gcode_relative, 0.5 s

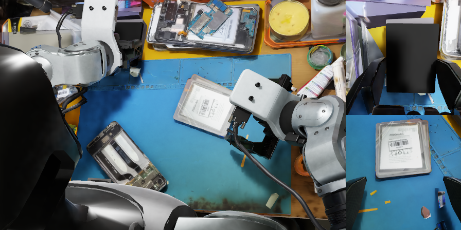R 212 -99 32, 23 73 -65, 93 -36 -7, 82. L 321 114 35, 55 3 -83, 0 -100 -4, 53. Camera 5 -201 729, 26 28 -92, 13 -96 -26

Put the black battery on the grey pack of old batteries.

T1 G91 G1 X-0.3 Y0.4 Z-0.1
T2 G91 G1 X0.0 Y-0.3 Z-0.1 A0.0 B-0.1 C0.0 S41.6
